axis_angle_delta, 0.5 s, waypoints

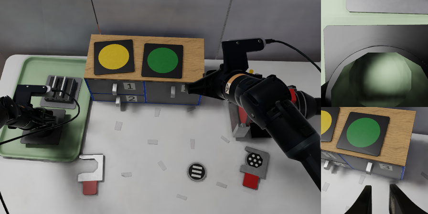R 369 -106 337, 62 29 -73, 26 -95 -16, 15. L 366 372 67, 31 -3 -95, -3 -100 3, 78. Camera -17 -7 956, 44 1 -90, 3 -100 0

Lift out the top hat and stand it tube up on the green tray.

right position: 0.0 0.0 0.0; gripper: 1.6
left position: -0.4 0.2 -2.5; rotation: 0.66 0.35 -0.67 1.5; gripper: 3.7
